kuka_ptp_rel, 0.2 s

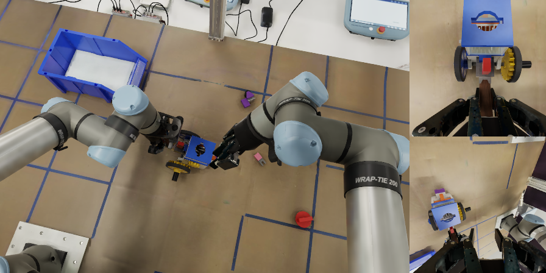R joints 88 -83 96 -75 -60 89, 422 -117 270, -40 51 -76, -88 2 48, 42. L joints -106 -107 -110 -51 82 77, 482 62 105, -1 -15 -99, -100 4 0, 23. Camera 256 -122 972, 30 7 -95, 22 -98 0

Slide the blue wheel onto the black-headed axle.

R: PTP_REL {A1 -0.90, A2 -6.00, A3 5.14, A4 -1.70, A5 -0.67, A6 -8.28}
R: GRIP(42.9)
L: GRIP(0.3)
